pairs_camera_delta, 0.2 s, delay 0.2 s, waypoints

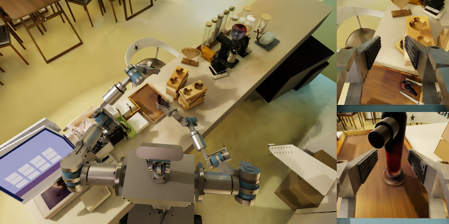R -73 -90 1579, -49 -45 74, 84 -46 28, 53. L -86 -298 1393, 34 -20 92, 87 44 -23, 41. Camera 1406, 2 -48 -87

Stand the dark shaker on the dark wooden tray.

R: position x=+5 y=+3 z=-11 rotation rx=-0.2 ry=-0.1 rz=-0.3 grip=+1 | L: position x=+0 y=+0 z=+0 rotation rx=+0.0 ry=+0.1 rz=-0.1 grip=+2
